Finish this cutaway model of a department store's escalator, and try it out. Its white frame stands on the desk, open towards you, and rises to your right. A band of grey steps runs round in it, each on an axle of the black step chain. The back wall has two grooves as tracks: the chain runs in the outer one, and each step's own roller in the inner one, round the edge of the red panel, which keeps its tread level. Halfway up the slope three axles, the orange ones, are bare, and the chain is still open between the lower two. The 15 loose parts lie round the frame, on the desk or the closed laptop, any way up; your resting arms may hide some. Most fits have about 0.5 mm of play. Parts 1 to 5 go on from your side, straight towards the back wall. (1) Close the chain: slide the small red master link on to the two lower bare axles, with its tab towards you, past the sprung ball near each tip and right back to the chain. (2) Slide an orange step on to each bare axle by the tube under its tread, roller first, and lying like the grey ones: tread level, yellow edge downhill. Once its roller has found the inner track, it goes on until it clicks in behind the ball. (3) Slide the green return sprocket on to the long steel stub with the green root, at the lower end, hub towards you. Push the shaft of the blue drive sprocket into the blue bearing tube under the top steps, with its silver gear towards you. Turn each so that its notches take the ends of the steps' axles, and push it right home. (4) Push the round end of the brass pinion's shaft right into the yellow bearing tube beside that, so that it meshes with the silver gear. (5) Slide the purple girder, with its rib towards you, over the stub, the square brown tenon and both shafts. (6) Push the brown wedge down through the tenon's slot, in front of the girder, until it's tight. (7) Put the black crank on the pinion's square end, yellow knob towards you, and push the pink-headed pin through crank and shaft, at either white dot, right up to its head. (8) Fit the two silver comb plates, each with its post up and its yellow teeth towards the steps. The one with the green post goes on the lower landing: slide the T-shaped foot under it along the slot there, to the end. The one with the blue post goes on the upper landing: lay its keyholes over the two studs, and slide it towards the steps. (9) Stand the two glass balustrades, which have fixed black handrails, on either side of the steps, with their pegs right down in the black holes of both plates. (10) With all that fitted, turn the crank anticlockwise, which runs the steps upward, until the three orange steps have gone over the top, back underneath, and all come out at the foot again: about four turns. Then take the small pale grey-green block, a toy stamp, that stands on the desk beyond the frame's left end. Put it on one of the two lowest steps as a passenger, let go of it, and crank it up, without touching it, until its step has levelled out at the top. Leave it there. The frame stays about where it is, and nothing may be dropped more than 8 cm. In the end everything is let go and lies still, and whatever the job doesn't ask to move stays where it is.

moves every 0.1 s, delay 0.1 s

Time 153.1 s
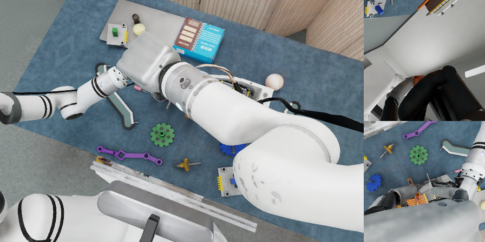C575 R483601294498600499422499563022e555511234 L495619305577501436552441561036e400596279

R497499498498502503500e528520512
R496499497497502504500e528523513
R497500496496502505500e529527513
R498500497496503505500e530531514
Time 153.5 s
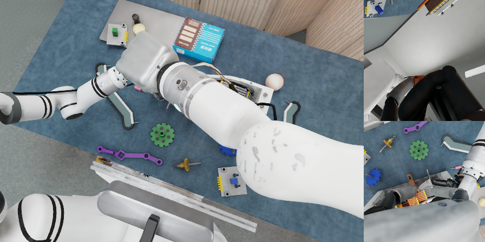C575 R483601295499600500421500562022e563517239 L495619305577501436552441561036e400596279

R498498497496503505500e530535515
R498498496496502504500e530540516
R501499497e532549518
R501499498e532558522
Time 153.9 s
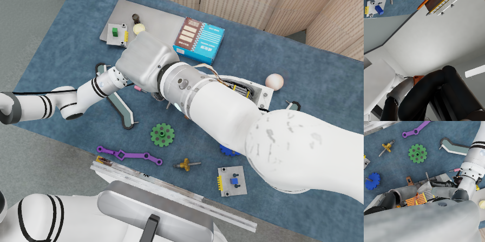C575 R482601295496600498422498563022e568524242 L495619305577501436552441561036e400596279

R502499497
R503499497
R503499499e513528509
R502499500e513528509
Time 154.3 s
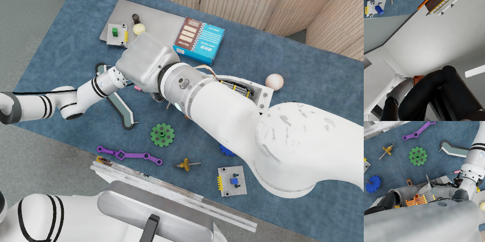C575 R482601294496600498423498564022e572530245 L495619305577501436552441561036e400596279

R502500498
R504499499
R504499499
R503500500
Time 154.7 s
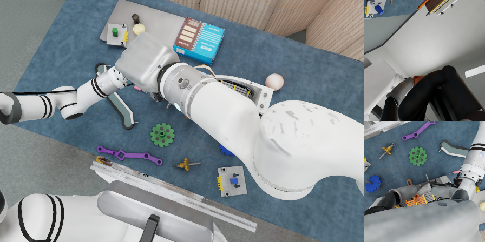C575 R482601294494600496423498564022e574535247 L495619305577501436552441561036e400596279

R502500500
hold
hold
R509509505
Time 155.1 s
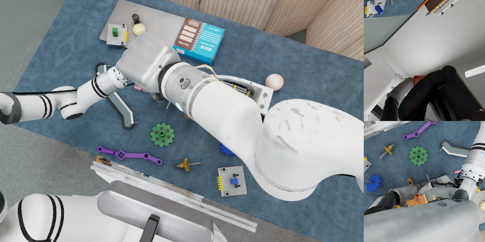C575 R483601294495600496423499564022e575537247 L495619305577501436552441561036e400596279

R515515508
R513513506
R509510504
R508510505
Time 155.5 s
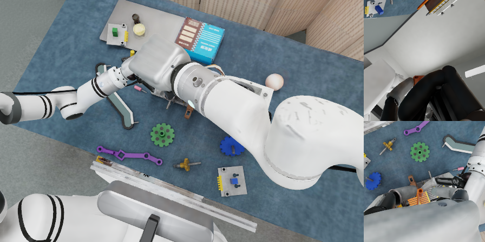C575 R487606296495600496423498564022e578540246 L495619305577501436552441561036e400596279

R509511505
R505506502
R504505502
R504505502
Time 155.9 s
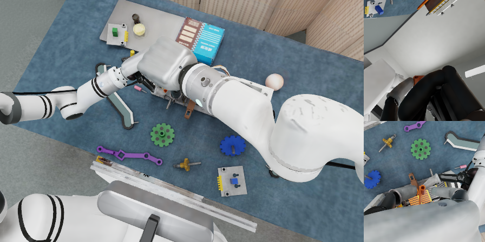C575 R490609298495600496423499564022e580543246 L495619305577501436552441561036e400596279

R505506503
R504505502
R504505502
R504505502
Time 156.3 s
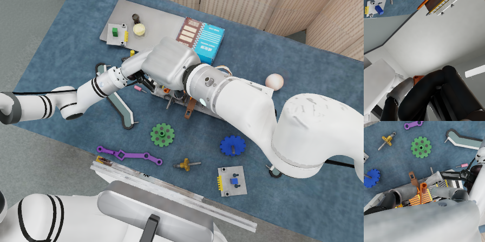C575 R491611299495600496423499564022e581545245 L495619305577501436552441561036e400596279

R503504502
R501502501
hold
hold
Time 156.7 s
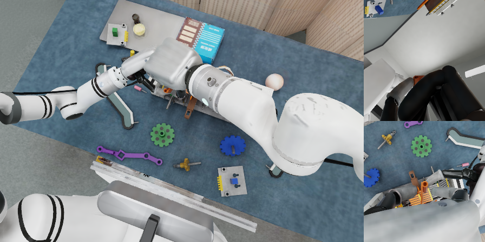C575 R492612299495600496423499564022e582546245 L495619305577501436552441561036e400596279

hold
R501501500500500500490
R501503500500500500490
R500503500500500500495
R500503500
R500501500500500500494
